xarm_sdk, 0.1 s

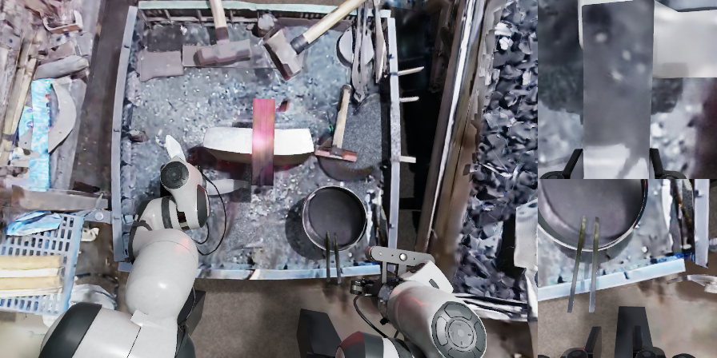R 359 -276 401, -7 -1 -100, 2 -100 1, 26. L 518 233 57, -5 3 -100, 98 20 -4, 51. Camera 506 -10 1160, 8 1 -100, 17 -99 0
right.set_servo_cartesian([358.5, -276.2, 401.3, 179.3, 4.3, 1.2])
right.set_gripper_position(248)
left.set_servo_cartesian([518.1, 232.8, 56.5, -177.8, -2.1, 101.8])
left.set_gripper_position(488)

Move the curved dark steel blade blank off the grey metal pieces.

right.set_servo_cartesian([363.9, -250.2, 367.4, 180.0, 12.5, 0.8])
right.set_gripper_position(245)
left.set_servo_cartesian([504.2, 180.9, 63.4, -179.6, -1.0, 103.3])
left.set_gripper_position(108)
